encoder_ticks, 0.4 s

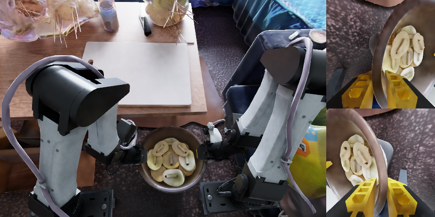R joints -12 130 16 20 -25 -10, 147 -187 292, 4 43 -90, -4 -90 -43, 17. L joints -34 130 20 36 21 -36, 154 55 289, 1 -44 -90, -3 -90 44, 17. Camera 15 3 983, 45 -7 -89, -8 -100 4
1907,3522,2236,2271,1761,1930,17,1660,3531,2279,2455,2287,1643,17

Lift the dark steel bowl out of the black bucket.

1967,3272,2183,2113,1765,1974,0,1684,3301,2203,2303,2284,1668,0
